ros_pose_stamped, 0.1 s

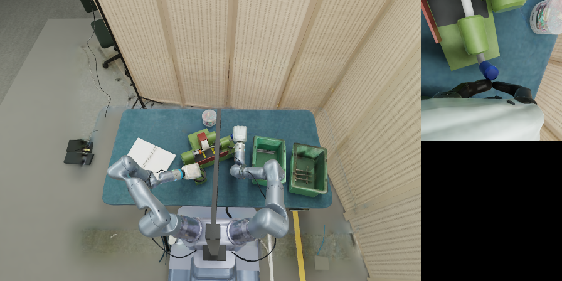R 571 -117 162, 33 7 -94, 92 20 34, 0, tips 2 108 95, -19 116 128, -26 79 87, -42 75 79, -59 69 78. L 321 134 95, 7 8 -99, 16 -98 -6, 17, tips 1 94 114, 21 114 143, 30 69 105, 44 68 91, 58 62 77. Camera -152 -7 1407, 48 3 -88, 3 -100 -2
right_pose: {position: {x: 0.5712, y: -0.1175, z: 0.1623}, orientation: {x: 0.617, y: 0.768, z: 0.133, w: 0.111}}
right_gripper: {position: 0.0000}
right_thumb: {thumb_x: 0.0023, thumb_y: 0.1077, thumb_z: 0.0948}
right_index: {index_x: -0.0192, index_y: 0.1158, index_z: 0.1279}
right_middle: {middle_x: -0.0260, middle_y: 0.0786, middle_z: 0.0868}
right_ring: {ring_x: -0.0416, ring_y: 0.0745, ring_z: 0.0787}
right_little: {little_x: -0.0589, little_y: 0.0690, little_z: 0.0776}
left_pose: {position: {x: 0.3214, y: 0.1344, z: 0.0952}, orientation: {x: -0.995, y: -0.081, z: -0.040, w: 0.034}}
left_gripper: {position: 0.0168}
left_thumb: {thumb_x: 0.0014, thumb_y: 0.0938, thumb_z: 0.1135}
left_index: {index_x: 0.0208, index_y: 0.1139, index_z: 0.1430}
left_middle: {middle_x: 0.0297, middle_y: 0.0686, middle_z: 0.1053}
left_ring: {ring_x: 0.0440, ring_y: 0.0680, ring_z: 0.0909}
left_little: {little_x: 0.0581, little_y: 0.0621, little_z: 0.0765}

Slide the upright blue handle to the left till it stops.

right_pose: {position: {x: 0.5732, y: -0.1165, z: 0.1773}, orientation: {x: 0.614, y: 0.770, z: 0.137, w: 0.112}}
right_thumb: {thumb_x: 0.0022, thumb_y: 0.1077, thumb_z: 0.0950}
right_index: {index_x: -0.0192, index_y: 0.1153, index_z: 0.1277}
left_pose: {position: {x: 0.3085, y: 0.1088, z: 0.0952}, orientation: {x: -0.996, y: -0.080, z: -0.033, w: 0.030}}
left_gripper: {position: 0.0000}
left_thumb: {thumb_x: 0.0014, thumb_y: 0.0937, thumb_z: 0.1137}
left_middle: {middle_x: 0.0297, middle_y: 0.0686, middle_z: 0.1052}
